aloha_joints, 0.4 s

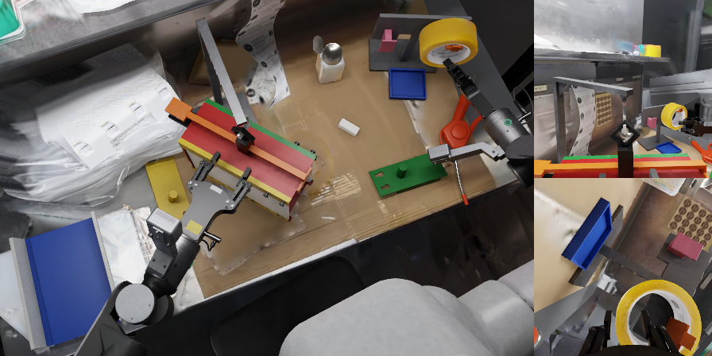R joints 34 95 -97 -100 -16 28 -43, 391 -507 100, 97 -9 -24, 25 42 87, 35. L joints -24 61 59 -121 -53 -8 -5, 390 3 230, 52 -85 -5, -85 -52 5, 53. Camera 135 75 1077, 24 -13 -96, -49 -87 0
[-0.418, 1.067, 1.036, -2.108, -0.926, -0.142, -0.086, 0.75, 0.602, 1.656, -1.701, -1.751, -0.284, 0.484, -0.742, 0.49]

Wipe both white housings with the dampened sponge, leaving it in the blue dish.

[-0.418, 1.067, 1.036, -2.108, -0.926, -0.142, -0.086, 0.77, 0.601, 1.695, -1.705, -1.859, -0.179, 0.393, -0.713, 0.51]
